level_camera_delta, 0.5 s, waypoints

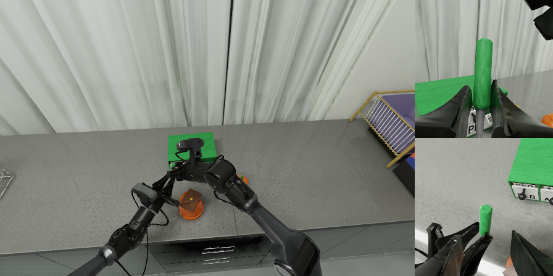R -87 577 380, -57 64 51, 82 38 43, 41. L -132 650 388, 46 -12 88, 88 -1 -47, 14. Camera 854, 0 75 66, 100 0 0

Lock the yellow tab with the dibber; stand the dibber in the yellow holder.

R500500500500500500501 L508492498506503499486
